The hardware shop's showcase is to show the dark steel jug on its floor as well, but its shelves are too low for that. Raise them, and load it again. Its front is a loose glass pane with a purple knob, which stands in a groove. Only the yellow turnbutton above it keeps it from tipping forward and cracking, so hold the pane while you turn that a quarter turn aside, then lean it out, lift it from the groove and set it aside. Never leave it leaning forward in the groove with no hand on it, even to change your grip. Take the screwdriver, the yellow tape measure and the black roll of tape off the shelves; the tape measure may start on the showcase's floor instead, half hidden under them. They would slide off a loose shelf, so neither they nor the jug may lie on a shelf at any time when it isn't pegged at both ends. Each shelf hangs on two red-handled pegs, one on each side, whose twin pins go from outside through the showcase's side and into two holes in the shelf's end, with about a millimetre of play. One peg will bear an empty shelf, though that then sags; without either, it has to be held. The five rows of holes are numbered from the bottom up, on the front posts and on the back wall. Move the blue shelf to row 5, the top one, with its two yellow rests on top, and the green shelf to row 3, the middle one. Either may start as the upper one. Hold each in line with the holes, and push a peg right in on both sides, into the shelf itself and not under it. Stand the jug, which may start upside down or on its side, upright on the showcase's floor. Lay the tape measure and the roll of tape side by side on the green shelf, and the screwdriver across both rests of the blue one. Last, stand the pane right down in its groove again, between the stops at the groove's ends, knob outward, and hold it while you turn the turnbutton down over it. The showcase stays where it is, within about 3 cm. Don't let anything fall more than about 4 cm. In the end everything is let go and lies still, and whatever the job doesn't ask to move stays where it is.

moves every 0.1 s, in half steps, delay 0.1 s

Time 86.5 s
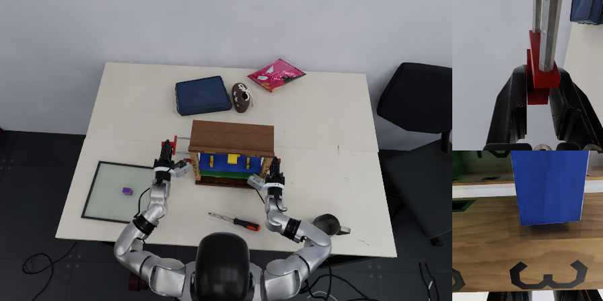C565 R550740352509498600499400498016e572729281 L457722362504499600499600501016e432732279

L524504497500508502490
L524504497500508502490
L524504497500508502490
L524504497500508502490
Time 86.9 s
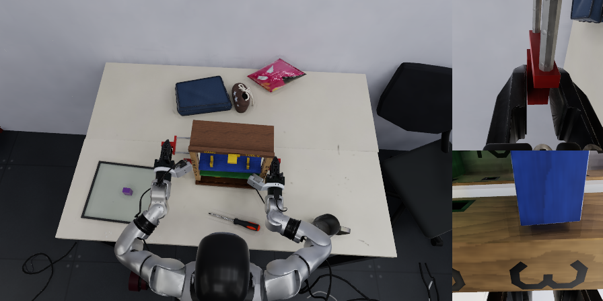C565 R550740352509498600499400498016e572729281 L457722362502499600498600501016e433733279

L524506499500508502490
L524506499500508500490
L524506499500510500490
L524506499498510500490
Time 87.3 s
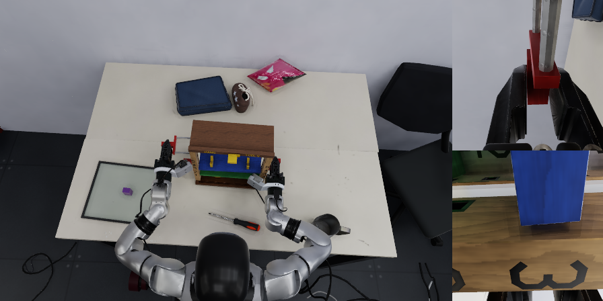C565 R550740352509498600499400498016e572729281 L457722362502498600498600502016e433733279

L524504497498510500490
L516506497498510500490
L508506498498510502490
L508504498500508502490
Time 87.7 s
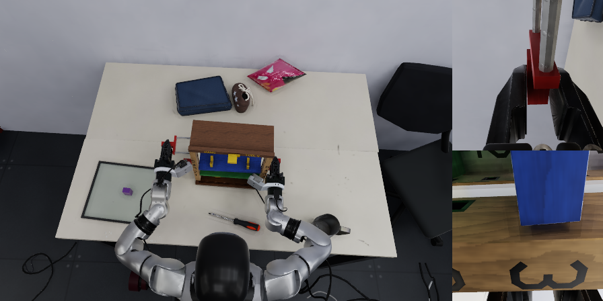C565 R550740352509498600499400498016e572729281 L457722362503498600498600502016e433733279

L502504500
L488502501
L484500501
L480500501
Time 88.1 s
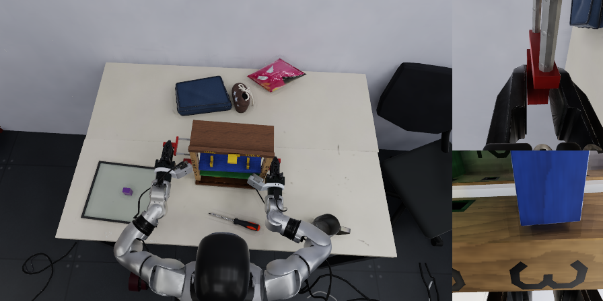C565 R550740352509498600499400498016e572729281 L458722361507498600497600502016e432733278

L478500501
L476502501
L480502501
L486502501
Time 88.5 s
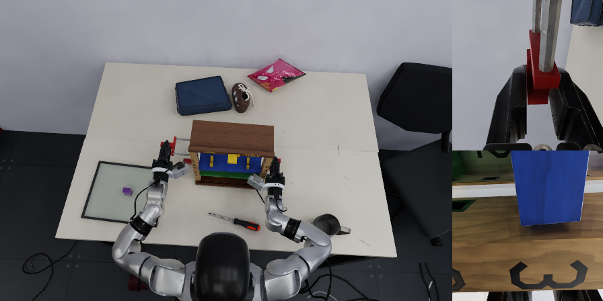C565 R550740352509498600499400498016e572729281 L456722361508498600497600502016e431732277

L490502503
L490502503
L490502501
L492500500
